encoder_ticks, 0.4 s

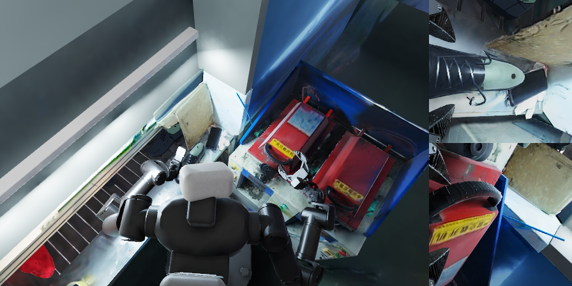R joints 30 -22 -36 -114 4 -21 46, 406 -376 218, 87 42 -24, 46 -58 67, 92. L joints -5 38 -26 -117 52 55 23, 437 140 3, 59 -27 -76, -42 -91 0, 92. Camera -130 -47 1351, 46 3 -89, 6 -100 0
2387,1795,1640,754,2090,1814,2571,92,1991,2484,1749,717,2636,2674,2306,92

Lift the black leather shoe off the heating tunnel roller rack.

2370,1792,1656,757,2099,1825,2565,92,1958,2458,1703,795,2589,2637,2268,52
